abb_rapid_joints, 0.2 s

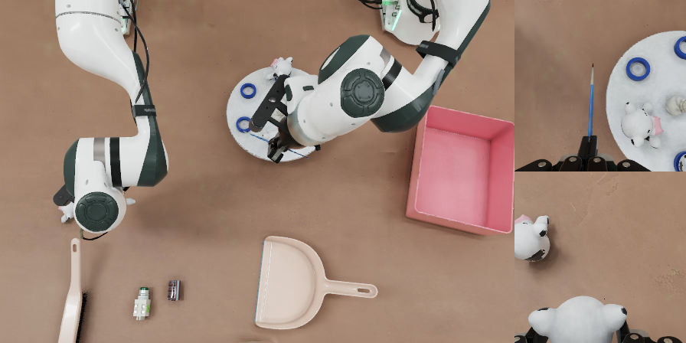R joints 47 56 -43 -73 20 95 133, 619 -374 112, -30 -33 -89, -80 60 4, 60. L joints -12 31 -31 -88 -7 118 85, 521 52 256, -19 -34 -92, -87 50 -1, 3. Camera 871 32 1047, -34 -2 -94, 0 100 -2
T_ROB_R: MoveAbsJ [47.3,55.7,-43.1,-72.9,20.0,95.4,133.0], vmax, fine, tool0;
T_ROB_R: g_MoveTo 60.3;
T_ROB_L: MoveAbsJ [-11.8,31.2,-31.0,-87.7,-7.2,118.2,85.4], vmax, fine, tool0;
T_ROB_L: g_MoveTo 3.4;

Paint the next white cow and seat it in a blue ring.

T_ROB_R: MoveAbsJ [49.3,40.0,-38.7,-82.8,17.8,94.9,101.9], vmax, fine, tool0;
T_ROB_R: g_MoveTo 20.6;
T_ROB_L: MoveAbsJ [-11.9,30.4,-30.5,-89.3,-7.3,119.6,83.3], vmax, fine, tool0;
T_ROB_L: g_MoveTo 0.0;
